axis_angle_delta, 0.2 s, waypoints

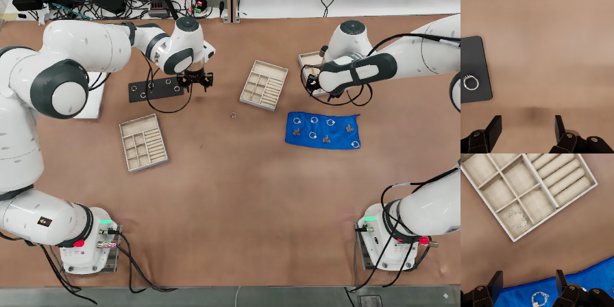R 493 -345 71, -2 -3 -100, -39 -92 3, 68. L 548 157 51, 1 4 -100, 3 -100 -4, 67. Camera -113 14 1035, 35 1 -93, -1 -100 -1

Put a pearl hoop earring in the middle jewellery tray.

right position: -3.5 0.8 0.2; rotation: 0.08 -0.05 -1.00 17.9; gripper: 6.8
left position: 3.3 6.4 0.4; rotation: -0.95 0.23 -0.23 2.2; gripper: 6.8
